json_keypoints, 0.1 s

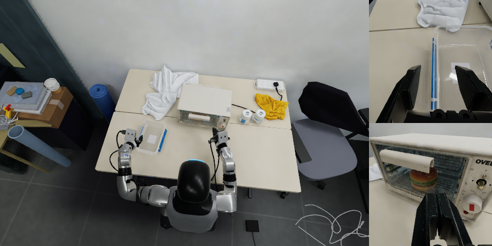R 386 -94 135, 91 40 -11, 40 -92 -1, 0. L 330 324 86, 83 -12 -54, -14 -99 2, 47. Camera -127 34 1131, 47 3 -88, 9 -100 2
{"right": {"points": [277.1, -142.4, 148.1, 382.2, -85.1, 134.7, 390.3, -103.4, 134.6]}, "left": {"points": [230.1, 338.5, 151.1, 325.3, 290.3, 86.8, 334.6, 356.7, 85.7]}}

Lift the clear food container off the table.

{"right": {"points": [277.9, -141.5, 150.6, 382.9, -84.1, 137.7, 391.0, -102.4, 137.6]}, "left": {"points": [246.8, 338.0, 136.4, 338.2, 293.5, 65.9, 346.9, 352.7, 65.3]}}
